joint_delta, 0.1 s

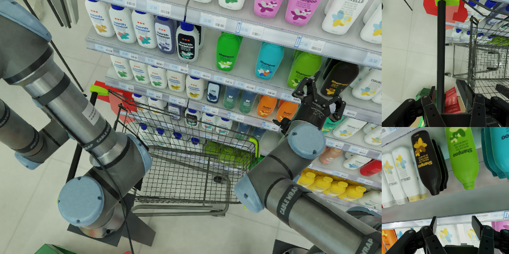R joints -32 -81 -136 -144 -19 14, 505 -227 243, 97 -23 -1, 22 95 22, 69. L joints -24 -126 -145 2 88 54, 272 565 -151, 4 1 -100, 20 -98 0, 62. Camera -52 2 1022, 37 11 -92, 29 -96 0

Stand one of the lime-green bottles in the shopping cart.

R423414553376295495501 L502491503506501501501
